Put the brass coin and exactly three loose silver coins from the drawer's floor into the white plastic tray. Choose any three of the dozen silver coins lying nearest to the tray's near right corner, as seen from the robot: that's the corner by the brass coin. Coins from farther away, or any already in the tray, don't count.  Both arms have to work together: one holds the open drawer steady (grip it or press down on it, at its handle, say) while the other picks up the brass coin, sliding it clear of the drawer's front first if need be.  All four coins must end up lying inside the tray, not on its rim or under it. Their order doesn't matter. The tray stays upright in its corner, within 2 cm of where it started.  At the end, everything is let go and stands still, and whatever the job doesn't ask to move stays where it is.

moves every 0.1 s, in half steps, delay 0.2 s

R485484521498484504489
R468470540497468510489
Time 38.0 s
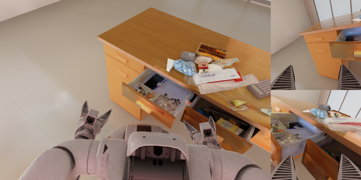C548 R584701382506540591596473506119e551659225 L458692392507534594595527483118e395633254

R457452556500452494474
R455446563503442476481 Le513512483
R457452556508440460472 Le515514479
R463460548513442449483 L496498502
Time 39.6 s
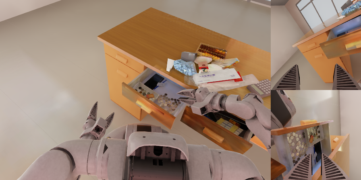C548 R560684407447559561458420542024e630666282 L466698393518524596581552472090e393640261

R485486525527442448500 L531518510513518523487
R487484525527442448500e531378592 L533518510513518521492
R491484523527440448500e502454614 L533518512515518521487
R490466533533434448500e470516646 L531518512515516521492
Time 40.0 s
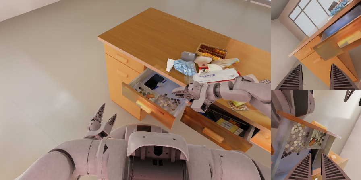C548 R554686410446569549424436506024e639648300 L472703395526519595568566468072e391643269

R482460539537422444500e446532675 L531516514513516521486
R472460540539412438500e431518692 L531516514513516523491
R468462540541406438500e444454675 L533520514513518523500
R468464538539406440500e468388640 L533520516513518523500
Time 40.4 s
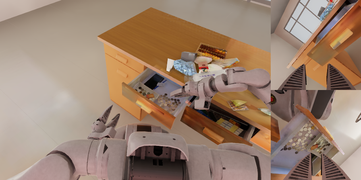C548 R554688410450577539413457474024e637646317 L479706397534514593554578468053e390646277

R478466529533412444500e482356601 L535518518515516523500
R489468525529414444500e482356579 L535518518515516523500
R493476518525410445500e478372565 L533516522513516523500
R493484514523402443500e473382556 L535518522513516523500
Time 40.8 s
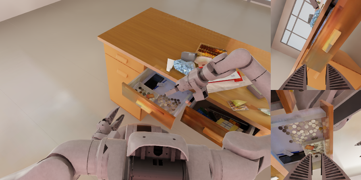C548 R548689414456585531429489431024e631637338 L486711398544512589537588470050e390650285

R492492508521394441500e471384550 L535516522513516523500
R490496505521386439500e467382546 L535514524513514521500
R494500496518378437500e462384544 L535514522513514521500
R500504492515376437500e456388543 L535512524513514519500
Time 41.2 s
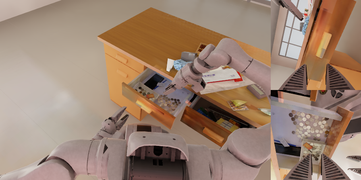C548 R545690417463590524459508409024e628623345 L494715401552512584519595475050e391654291

R506508494511380441500e448372539 L538510526513512517500
R500504502507394454500e438366534 L541510524513512517500
R489496513506408468500e430380530 L541508524511512517500
R481496515505416476500 L539508524511512515500
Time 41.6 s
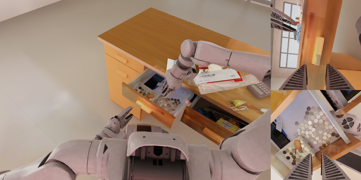C548 R544695415482598509530515406024e620606352 L501718404559512580504598482050e393658296

R478510509497440478500 L535506520509510512500
R482526501489464477500e392446540 L529504518507508510500
R486516499493482484500e423464524 L517500511502504506500
R486498505500490496500 L506500504
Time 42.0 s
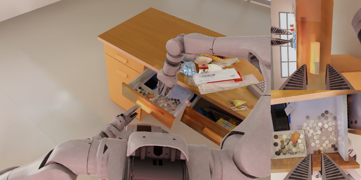C548 R542698417496600502572504431024e607591358 L508720408563513576493599489050e395662300

R494496502 L504500500
hold
hold
hold
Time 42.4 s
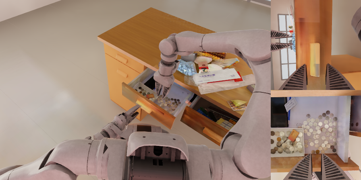C548 R540699417500600500576500435024e599587361 L510720409564514576491599489050e396663301

hold
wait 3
R492522504500500504500 L506500504
R486542509502500508500 L510500507
R485570511503500514500e502518506 L515498515
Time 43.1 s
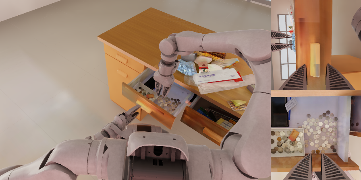C548 R540700417499600500576501435024e599588361 L510720409564514575491599489050e396664301

R487588511503498516500e504526508 L517500521
R484590507503498518500 L519500523
R492594502503498518500 L519500523
R502580498501498512500 L515502517
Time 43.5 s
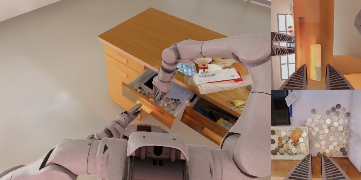C548 R536713420489599503576510436024e600592362 L513720412564514576491599489050e398666302

R504562494 L511502513
R502534498 L506502506500500500474
R504516498 L504502502500500500474
R504504502 L502504498500500500488
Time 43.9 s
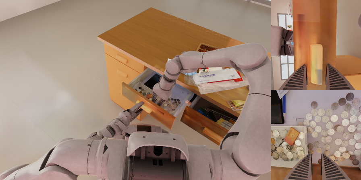C548 R535726420482598503576516437024e603600363 L516720415564514576491599489043e400669304

R504504502 L500502498500500500495
R504504502 L500502498500500500495
R504502502 L500502498500500500495
L500502498500500500505
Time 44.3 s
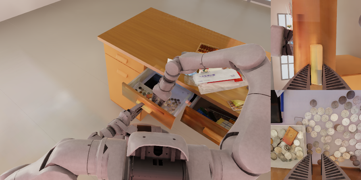C548 R535727420482598503576516437024e603601363 L516720415564514576491599489030e400670304

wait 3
R500504502500500500482
R498508504500500500482
R496510504498500500495
R496508504498500500506
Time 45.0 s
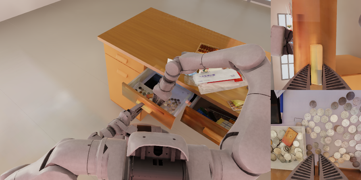C548 R536728420482598503576516437005e603601364 L516720415563514576491599490030e400670304

R496508498498500500506
R494508496500500500505
R494506496500500500505
R496504498500500500505
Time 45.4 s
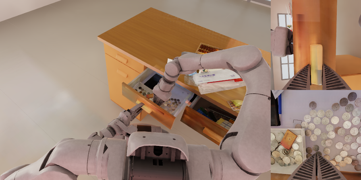C548 R536730421483598503576515436001e602603364 L516720415563514576491599490030e400670304

R498502500500500500505
R498502500500500500505
R498504500500500500505
R498506500500500500505
R498506500500500500505
R500506498500500500505e494494502
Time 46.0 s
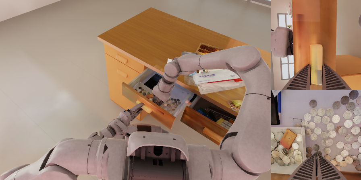C548 R535730421483598503576515437001e601603365 L516720415563514576491599490030e400670304

R500506498500500500505e494494502
R500500500500500500505
R500500500500500500505
R500494500500500500505
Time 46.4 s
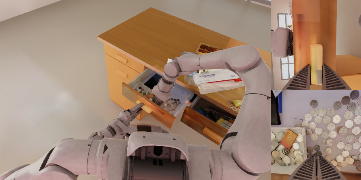C548 R535730421482598503576516437001e601603365 L516720415563514576491599490030e400670304

R500492500500500500505
R500494500500500500505
R500488500500500500505
R500480500500500500505
R498478500500500500505
R496482500500500500505
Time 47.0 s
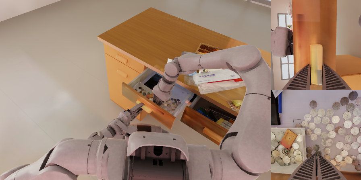C548 R536729421483598503576515437001e602603364 L516720415563514576491599490030e400670304

R496488498500500500523
R496492498498502502523
R496494498498502502513
R496496500
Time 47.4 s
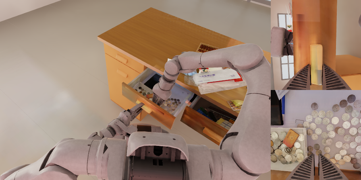C548 R536727421483599503576515437016e602601364 L516720415563514576491599490030e400670304

R494498496
R494498496
R496498496
hold
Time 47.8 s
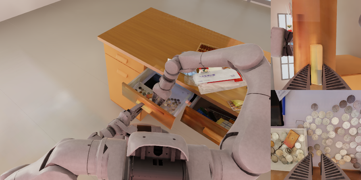C548 R536727422483598503576515437022e602601364 L516720415563514576491599490030e400670304

hold
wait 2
R500504500500500500483
R500508500500500500483
R500510500500500500495
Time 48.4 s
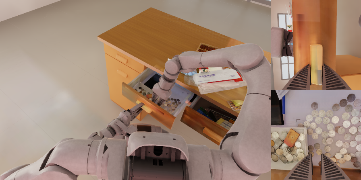C548 R535726421482598503576515436016e602601364 L516720415563514576491599490030e400670304

R500512500500500500506
R500512502502498500506
R500514502502498500506
R502512502502500500505
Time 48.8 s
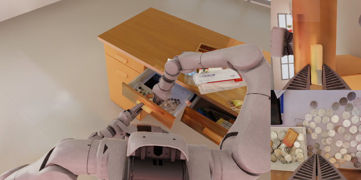C548 R535728421482598503576515436000e602602364 L516720415563514576491599490030e400670304

R504510500500500500505
R506508502500500498505
R506508504500500498505e492496502
R504508502500500498505
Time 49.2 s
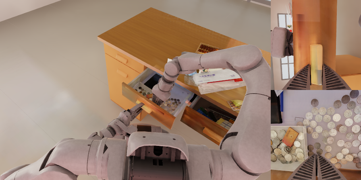C548 R534729421481598503576516436001e602602364 L516720415563514576491599490030e400670304

R500504502502500500505
R500502504502500500505
R502502504502500500505
R504500506502500500505
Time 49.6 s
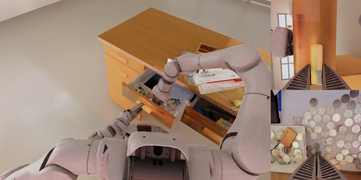C548 R535730420482598502576515437001e601602365 L516720415563514576491599490030e400670304

R504502506502500500505
R506502506502500498505
R504500504502500498505
R504500504500500498505
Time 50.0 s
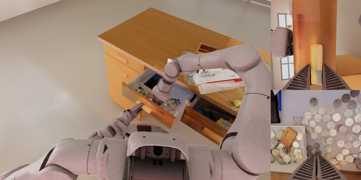C548 R535730420482598502576516437001e601602365 L516720415563514576491599490030e400670304

R502500504500500500505
R502500500500500500505
R500502496500498500505
R500502498500500500505
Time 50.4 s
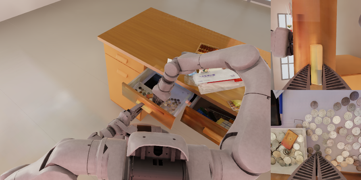C548 R535730421482598503576516436001e601602365 L516720415563514576491599490030e400670304

R498500500500500500505
R498500500500500500505
R498500500500500500505
R500502500500500500505
R498500496500500500505
R496500492500500500505
R493500486500500500505
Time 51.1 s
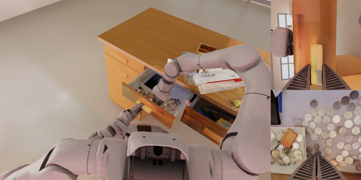C548 R535730421483598503576515437001e601602365 L516720415563514576491599490030e400670304

R493498484500500500505
R493498482500502500505
R495500484500502500505
R498500492500502500505
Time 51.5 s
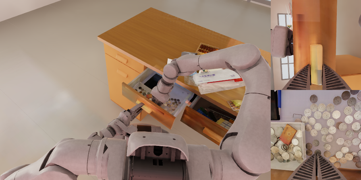C548 R534730418482598503576516437001e601601365 L516720415563514576491599490030e400670304

R500498498500502500505
R502488500500500500505
R502480500500500500505
R522484507499502490505
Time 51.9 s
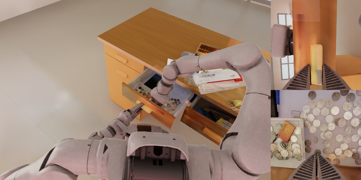C548 R533730417482598503576516437001e601600364 L516720415563514576491599490030e400670304

R543492512499502480505
R553496519501502474523
R553498519501502474523
R531498512501502484513
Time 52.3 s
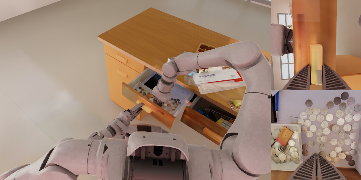C548 R538728418491600503577509437005e599598365 L516720415563514576491599490030e400670304

R510496505502502494500e484488503
R504496500e492490500
R500496502
hold
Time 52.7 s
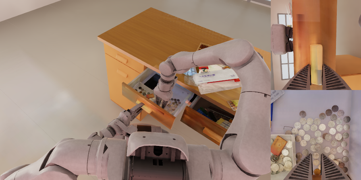C548 R544728420500600503577502436022e595597366 L516720415563514576491599490030e400670304

hold
R498504502
R496508502
R496512500
R498514498
R500510498
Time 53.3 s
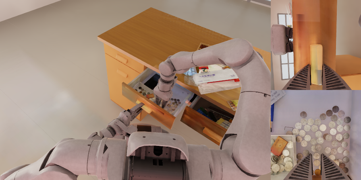C548 R544728420501600504577502436022e594596366 L516720415563514576491599490030e400670304

R500508500e486492503
R502506500e484490503
R498502500
hold
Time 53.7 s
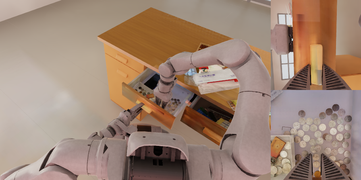C548 R544731420501600504576502435022e593596366 L516720415563514576491599490030e400670304

R498502500
hold
R498504498
R498504496
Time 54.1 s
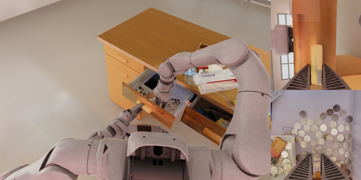C548 R544730421501600504576502436022e592596366 L516720415563514576491599490029e400670304

R498504496
R498504496
R498504494
R500502496
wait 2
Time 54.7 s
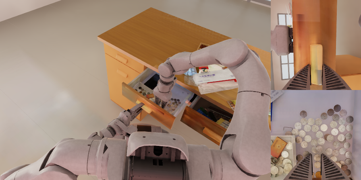C548 R544731421501600504577502436022e592596367 L516720415563514576491599490029e400670304

R500502498
R500504498
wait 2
R500502500498500500488
R500502500498500500488
R502502496500500500493
R504502496
R504502496
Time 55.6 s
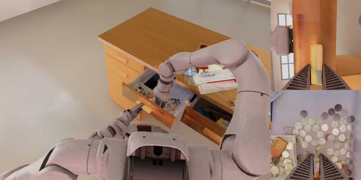C548 R543731421500600504577503436015e592596367 L516720415563514576491599490029e400670304

R504502496
R504502496498498498506
R504502496
R504502496
R502502496
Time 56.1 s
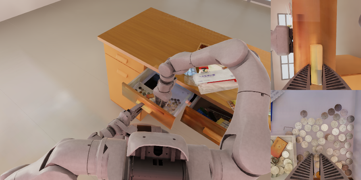C548 R543731421500600504576503436015e592596367 L516720415563514576491599490029e400670304

R502502496
R504502496
R504502496
R502502496
R502484496
R504468496
R490438509500500500490
R475418521
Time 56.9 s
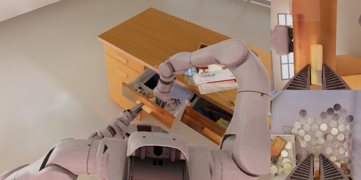C548 R544730420500600503577501436015e592596367 L516720415563514576491599490029e400670304

R450440545e456484506
R431472558e431516522
R427508556
R429530548
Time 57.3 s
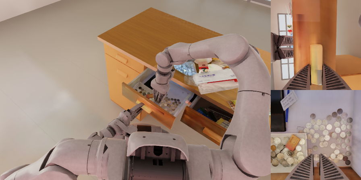C548 R537718425500600503576502435015e588593367 L516720415563514576491599490029e400670304

R457540524
R478540505e468526508
R496522498e482504501
R494504502
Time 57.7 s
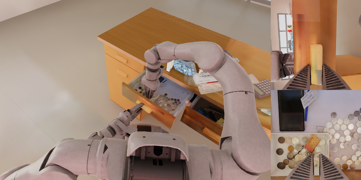C548 R527723433500600503576502435015e577603371 L516720415563514576491599490029e400670304

R496498502
R498498502
R498498502
R498498502
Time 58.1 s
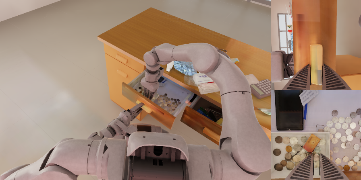C548 R526725433500600503577502436015e575603371 L516720415563514576491599490029e400670304

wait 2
R500496502502500500514
R500494502502500500509
R504476498500500502507
R508460494500500506500
R523462473501500512500e541428478
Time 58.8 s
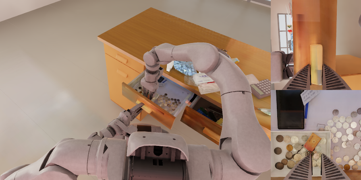C548 R526725433500600503577502436023e576601370 L516720415563514576491599490029e400670304

R533472452501500516500e556416469
R545480441501500516500
R545486439499498516500
R543512448501498514500
